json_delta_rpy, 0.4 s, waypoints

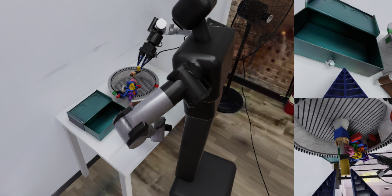R 407 -183 194, 17 68 -71, -96 27 2, 28. L 337 183 64, 89 -16 -42, 1 -93 36, 0. Camera -151 858 1044, 31 -65 -70, -90 -44 1

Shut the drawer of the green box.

{"right": {"grip": 0.26}, "left": {"position": {"x": -1.2, "y": 2.3, "z": -4.0}, "rotation": {"roll": 0.0, "pitch": 0.2, "yaw": 0.0}}}
